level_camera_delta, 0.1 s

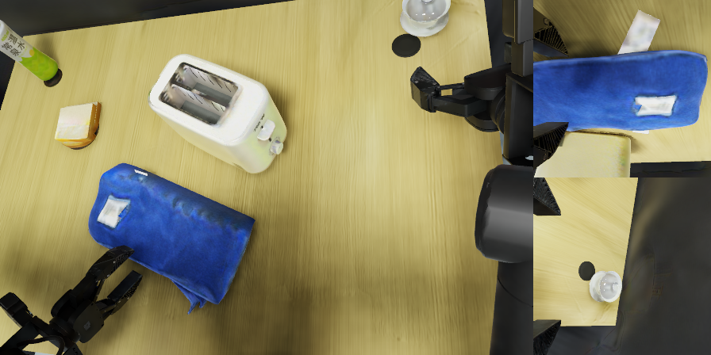R 148 498 318, -15 60 79, 98 2 18, 108. L -438 657 72, 33 58 74, 24 -82 53, 76. Camera 712, -24 92 31, 97 25 0

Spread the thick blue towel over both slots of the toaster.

L504503508500500500499
